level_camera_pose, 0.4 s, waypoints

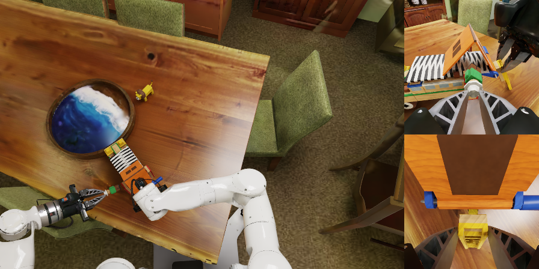R -222 1171 245, -20 95 26, 78 -1 62, 31. L -392 1092 235, 75 48 45, 52 0 -86, 12. Camera 1285, -1 91 41, 100 1 0
R444793311480595526578499562031 L402773309575548545552500414012

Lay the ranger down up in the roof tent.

R444793312480595526578500562018 L402773309575548545552500414000
